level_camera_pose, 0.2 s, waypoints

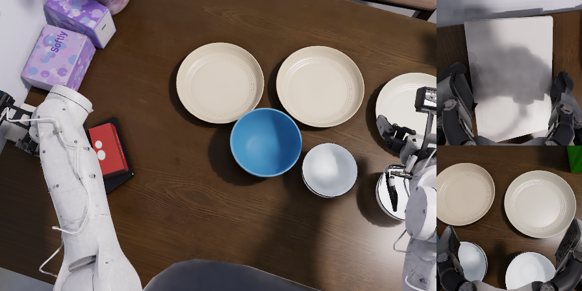R 357 832 290, 11 58 81, 99 2 -15, 120. L -396 1013 335, -48 85 20, 39 0 92, 92. Camera 1027, 0 96 28, 100 0 0
R589708322511558581599502485120 L401753334452585520539500592092

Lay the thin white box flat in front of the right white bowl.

L401752333452585521539500592080
